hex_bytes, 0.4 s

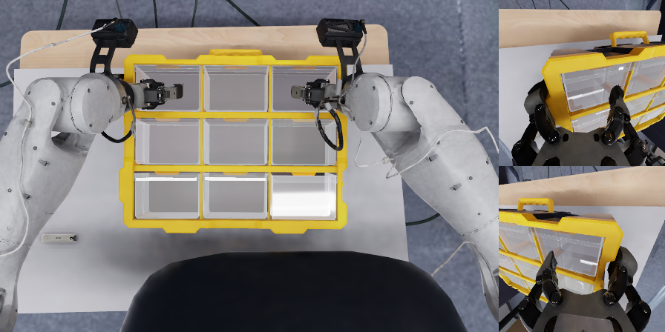R 126 965 290, -31 88 36, 95 30 10, 99. L -173 964 291, 31 88 36, 95 -30 -10, 99. Camera 1128, 0 99 16, 100 0 0

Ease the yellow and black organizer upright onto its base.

8EE76F6BA7FF99F74D3868D786A6A280599D885383
